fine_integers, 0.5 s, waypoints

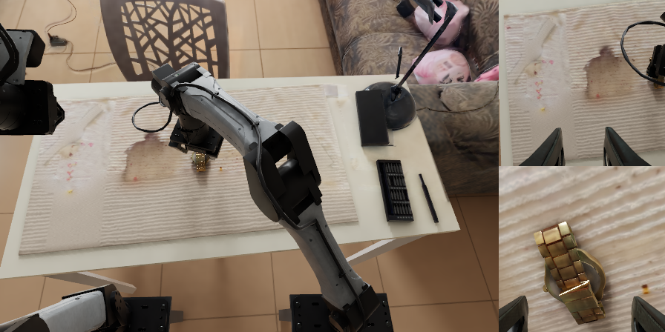R 367 78 44, -1 -1 -100, -27 -96 1, 68. L 282 278 322, 50 1 -87, 1 -100 0, 29. Camera 3 -2 728, 43 -5 -90, -2 -100 5
36695,7832,4382,31019,-4290,-184,6821,28232,27777,32250,-30299,-128,-8038,2904

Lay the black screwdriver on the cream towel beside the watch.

33864,-8068,8970,31385,-2821,98,6238,28214,27789,32249,-30296,-134,-8016,3042
